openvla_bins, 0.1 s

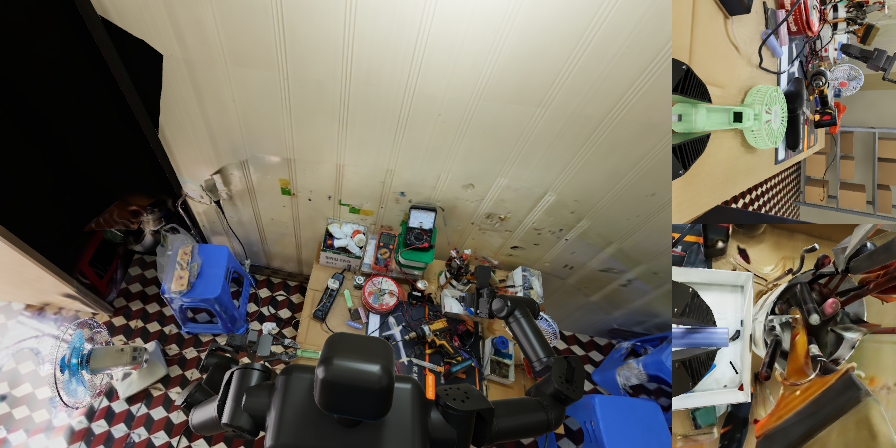R 503 293 1406, 3 16 99, 99 11 -4, 18. L -150 480 1365, 97 21 14, -10 83 -54, 24. Camera 1435, 3 -55 -84

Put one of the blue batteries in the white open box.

130 128 128 128 128 128 0 128 128 128 128 128 128 0
